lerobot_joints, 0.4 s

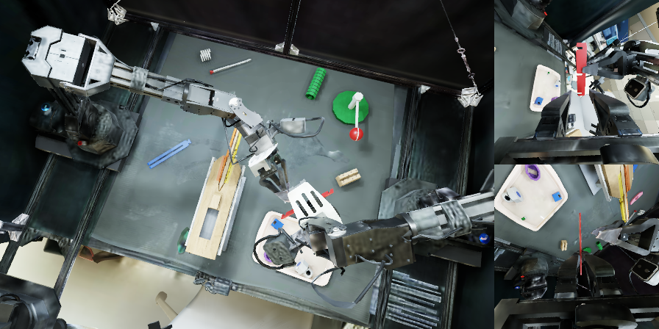R joints 29 -4 3 -22 95 -20, -83 -147 267, 38 11 -92, 59 73 33, 2. L joints 9 15 8 -86 43 40, -74 -94 248, -59 -74 -32, -53 7 84, 34. Camera -204 -40 936, 24 7 -97, 26 -97 0
{"right_j1.pos": 28.8, "right_j2.pos": -3.6, "right_j3.pos": 3.1, "right_j4.pos": -22.4, "right_j5.pos": 94.7, "right_j6.pos": -19.8, "right_grip.pos": 3, "left_j1.pos": 8.8, "left_j2.pos": 14.7, "left_j3.pos": 8.1, "left_j4.pos": -86.0, "left_j5.pos": 42.9, "left_j6.pos": 40.2, "left_grip.pos": 54}

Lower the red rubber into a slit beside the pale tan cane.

{"right_j1.pos": 28.8, "right_j2.pos": -3.6, "right_j3.pos": 3.1, "right_j4.pos": -22.4, "right_j5.pos": 94.7, "right_j6.pos": -19.8, "right_grip.pos": 0, "left_j1.pos": 10.3, "left_j2.pos": 12.5, "left_j3.pos": 9.7, "left_j4.pos": -85.4, "left_j5.pos": 44.3, "left_j6.pos": 40.7, "left_grip.pos": 55}
